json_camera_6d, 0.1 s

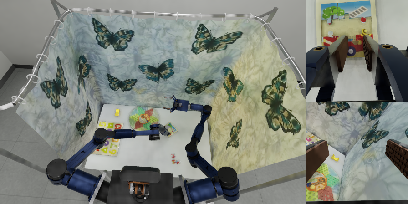R 83 4 1291, -99 -14 9, 13 -98 -12, 75. L 126 256 1471, 36 26 89, 59 67 -44, 21. Camera 1390, 2 -57 -82
{"right": {"position": [0.083, 0.004, 1.291], "rotation": [-0.108, 0.107, -0.988, 0.128, -0.984, -0.121], "gripper": 0.075}, "left": {"position": [0.126, 0.256, 1.471], "rotation": [0.719, -0.689, -0.089, 0.592, 0.675, -0.440], "gripper": 0.021}}

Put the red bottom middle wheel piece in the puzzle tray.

{"right": {"position": [0.080, 0.006, 1.291], "rotation": [-0.105, 0.103, -0.989, 0.126, -0.985, -0.116], "gripper": 0.075}, "left": {"position": [0.126, 0.252, 1.475], "rotation": [0.715, -0.694, -0.086, 0.598, 0.671, -0.438], "gripper": 0.018}}
